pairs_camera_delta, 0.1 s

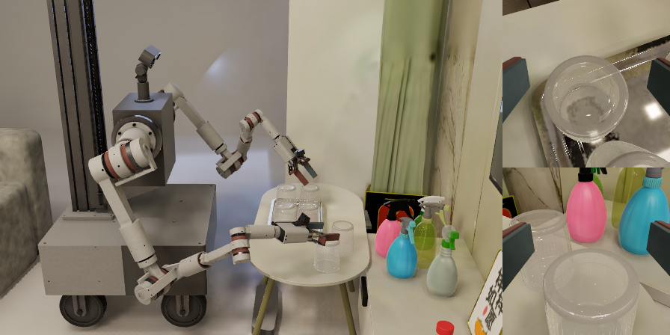R 242 194 1649, 88 5 48, 44 30 -85, 76. L 225 49 2035, 62 78 -7, -48 31 -82, 77. Base. Camera 867, 0 -94 -34

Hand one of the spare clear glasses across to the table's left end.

R: position x=-1 y=+9 z=+4 grip=+2 | L: position x=+0 y=+0 z=+0 rotation rx=+0.0 ry=+0.0 rz=+0.1 grip=+1
